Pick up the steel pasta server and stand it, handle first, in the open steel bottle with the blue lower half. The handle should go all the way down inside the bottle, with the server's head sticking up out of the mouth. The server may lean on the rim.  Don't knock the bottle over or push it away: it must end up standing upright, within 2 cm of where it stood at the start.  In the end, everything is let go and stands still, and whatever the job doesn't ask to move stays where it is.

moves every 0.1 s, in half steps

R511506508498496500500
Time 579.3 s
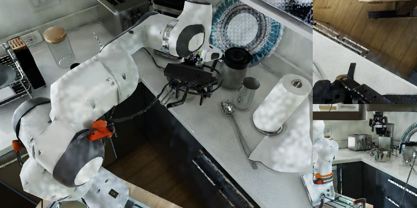C553 R529672378502597476411512543088e450609306

R519512516496494499500
R546526536492484498500
R570536557488476498500
R603550579482468497500
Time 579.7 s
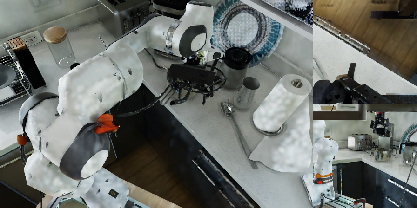C553 R534676382504596474408514537088e453609311

R624560598478462496500
R638568608476458495500
R645570614474456497500
R648568617474456497500
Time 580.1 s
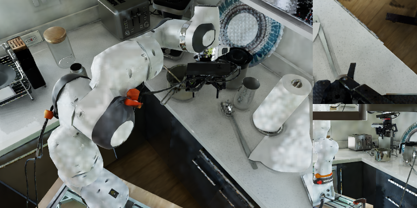C553 R551687395512593465403518516088e464613330

R648564617474456497500
R641558611476458495500
R634554606476460495500
R617542590480466496500
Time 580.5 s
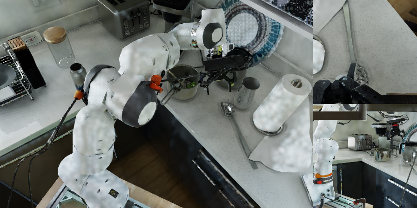C553 R568698410521588458402520494088e476623348

R603534579484472497500
R580520560488478498500
R563510543490484498500
R542498523494490499500
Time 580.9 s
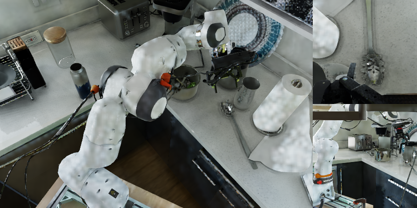C553 R578704419527586456404521482088e483633358

R529490510496494499500
R518486500
R513486496
R511488496
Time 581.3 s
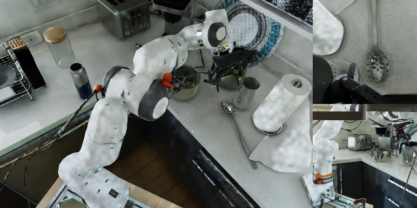C553 R580703420528586457404521481088e484635359

R509490494
R509492496
R507496497
hold
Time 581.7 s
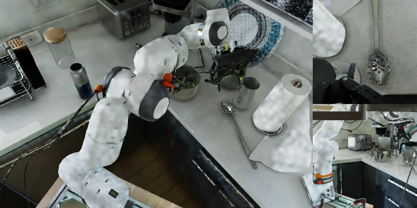C553 R581702419528585456404521480088e484635360

hold
hold
hold
hold
hold
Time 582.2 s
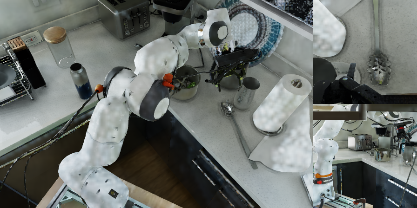C553 R582702419528585455404521480088e485636360

R501512494500500500460
R503522486500500500460
R512554470500498500460
R519582453500496500466
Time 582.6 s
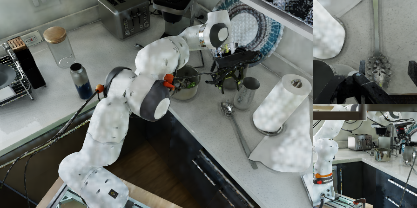C553 R583705418527585454404520480059e485636360

R528610438502494498477
R531624427502492498487
R527618426504494499500
R519608432504496499500
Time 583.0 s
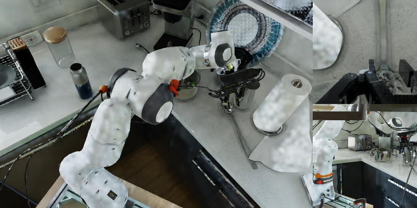C553 R589723408528584454405519476040e488636358

R510584447506498499500
R506568458507498497500
R504556468507498497500
R505550473505500495500
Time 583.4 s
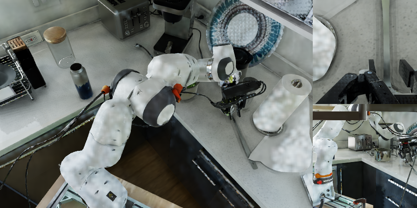C553 R592733402528584454405518475040e489636356

R504544478505502495500
R504540480505502495500
R500530488507502495500
R500520492507502495500
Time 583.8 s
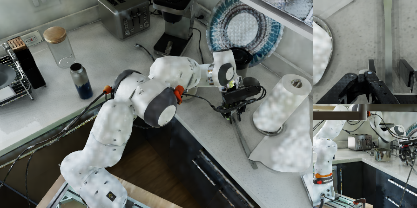C553 R593737400529584454405518474040e490637357

R497512495507502495500
R494508497507504495500
R494506497507504495500
R494506497507504495500
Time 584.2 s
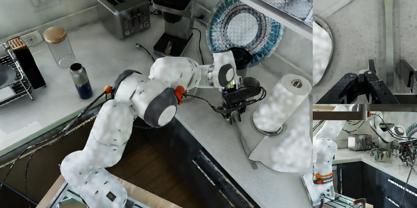C553 R593738400529584455405519475040e490637356

R493506495505502497500
R493500495
R493496495
R494492497
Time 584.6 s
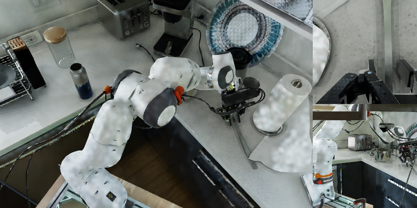C553 R593739399530585456405521476040e490636356

R496494497
R498496500
hold
hold
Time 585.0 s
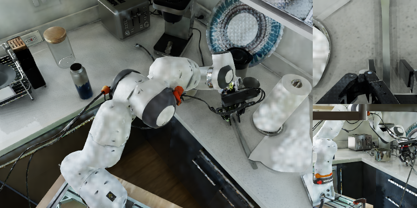C553 R592738399530585457405521476040e489635355

R502502502
R502502502
R501502504
R501502504
R502502502
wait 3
R502502500500500500460
R502502500500500500460
R502502500500500500463
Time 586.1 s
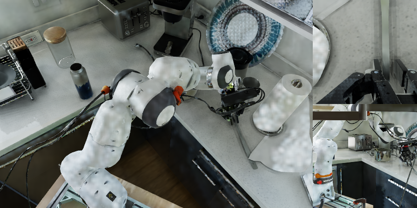C553 R592738399530585456405521476021e489635355

R502502500500500500474
R502502502500500500484
R502500502500500500490
R502500502500500500490
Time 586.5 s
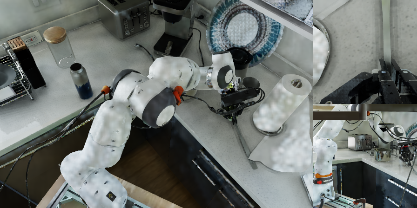C553 R592738399530585456405521476011e489635355

R502500502500500500490
hold
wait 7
R486498499
R471496501
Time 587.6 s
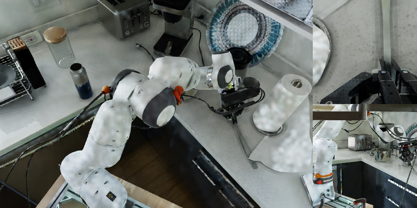C553 R592738400530585457405521475011e489635355

R443482501504500503490
R416468500506498503490
R407420498513494509490
R407374498520490512490
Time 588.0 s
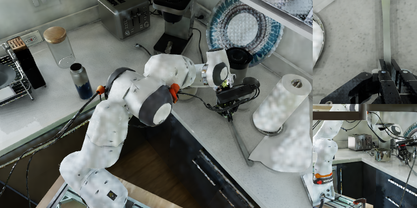C553 R586735403531586459406521474011e485631353

R411332495526486515490
R412310491527482520490
R398310488526480523490
R386320490526478525490
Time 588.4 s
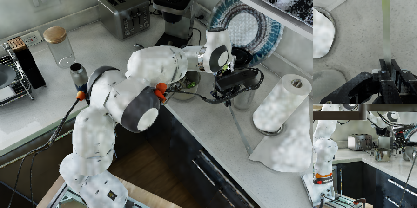C553 R578708406528592473407519470011e476620342

R365342494524478525490
R350360497524478525490
R329386499520476524490
R316404501518476524490
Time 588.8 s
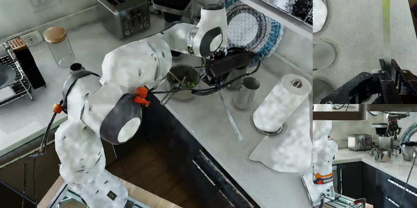C553 R560687409520597487408514463011e466613330

R306420501516476523490
R300428502516478523490
R300430500516478522490
R303430498516478522490
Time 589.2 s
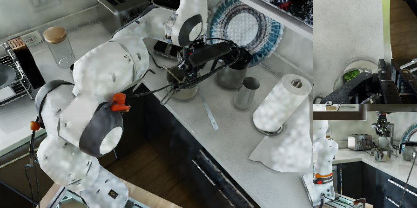C553 R534675414511599497411508455011e456610319

R305430498517478520490
R305432496515478519490
R307432497515478519490
R309432497515480519490
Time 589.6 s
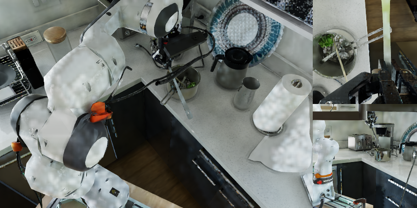C553 R507664418502600506416505447011e448609310

R311434500515480519490
R313434500515482519490
R314434500515484519490
R314434500515484519490
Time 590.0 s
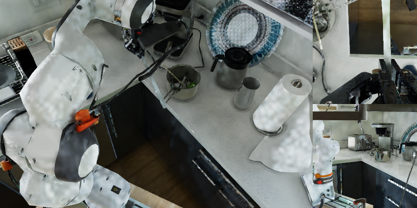C553 R480653422492599515421502439011e444609303

R316432501515484519490
R316430503515484519490
R318426503513484519490
R320424505513484519490
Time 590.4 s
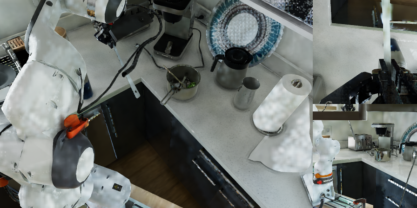C553 R454643425481596522427501432011e442610298

R330428505511484518490
R340430507511486518490
R364440506509488516490
R387448506508490514490
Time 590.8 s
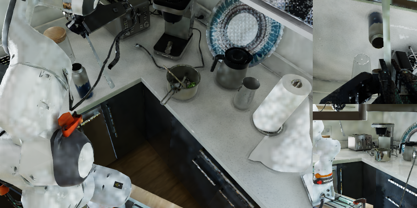C553 R431634427472592526432500426011e441610297

R415462506506492509490
R435470508505496507490
R458480506503498507490
R473486505
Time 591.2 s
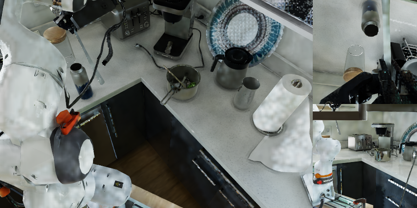C553 R423630427469591527434500424011e441610297

R481490504
R483492503
R484492501
R486494499
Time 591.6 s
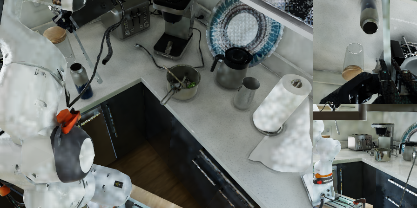C553 R422630428467591527435499424011e441610298

R492496500
R496498499
hold
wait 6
R494496509506500503490
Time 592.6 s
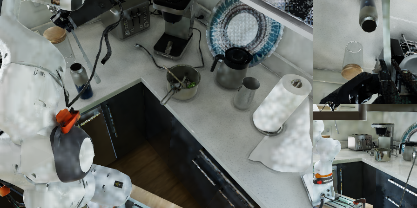C553 R421629428467590527434499425011e441610298

R484492519509500508490
R459484543519500518490
R439480561527498528490
R426480577534498533490
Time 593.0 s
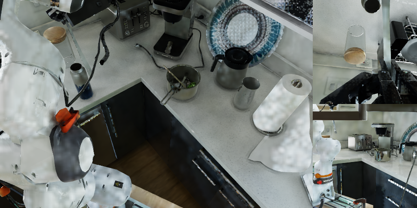C553 R414624435458583537433500426011e441610298

R418482584536496536490
R424500575533494531490
R432516564529494528490
R455544540521494518490
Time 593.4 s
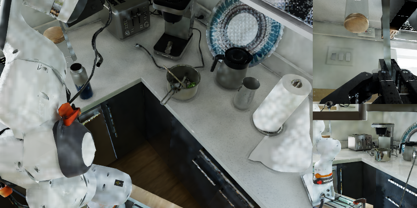C553 R404622448445567550433500426011e442610299

R473564521513494509490
R487578504508494502490
R491582496506494499490
R492584490505494497490
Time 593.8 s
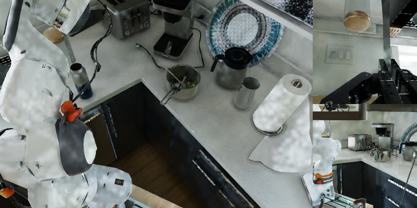C553 R402631451442563552433500426011e442610299

R492586486505494497490
R493604482505496497490
R494622480505496497490
R494642478503494496490
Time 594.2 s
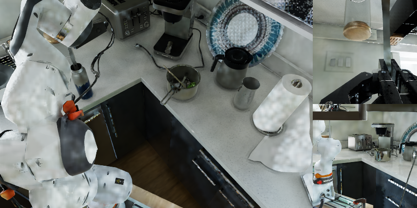C553 R402646451442563552433499426011e442610299

R496652477503494496490
R496650479503494496490
R496646481505494495490
R493626482505494495490
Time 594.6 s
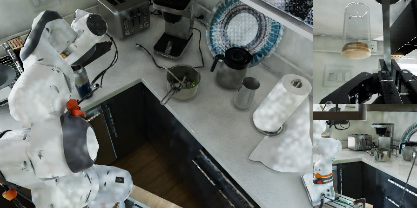C553 R403667450442563552433499426011e443610300

R493606484503494494490
R491580486503494496490
R490562488503492496490
R490550488505492497490
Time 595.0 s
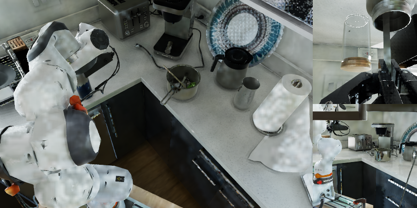C553 R403678450443563552432499426011e444609303

R490544488505492497490
R490532488505494497490
R490522488503494496490
R490512488503492496490
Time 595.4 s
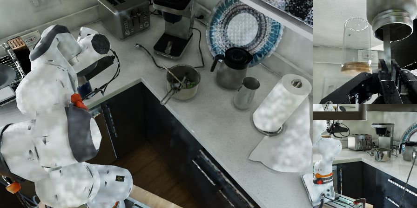C553 R403682450443563552432500426011e444609304

R488508489503492496490
R488508489503492496490
R488508489503492496490
R492508490503494496490
